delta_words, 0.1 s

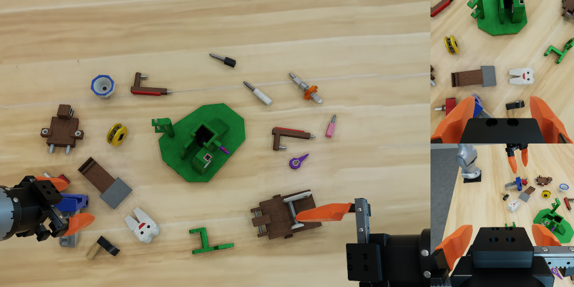R 101 447 0, -75 66 2, 5 2 100, 91. L -212 568 86, 35 91 24, 67 -7 -74, 62. Camera 756, 0 95 30, 100 0 0

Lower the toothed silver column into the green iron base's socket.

L left 10 down 7 away 10 tipnear 1 ccw 4 tipleft 1 close 1
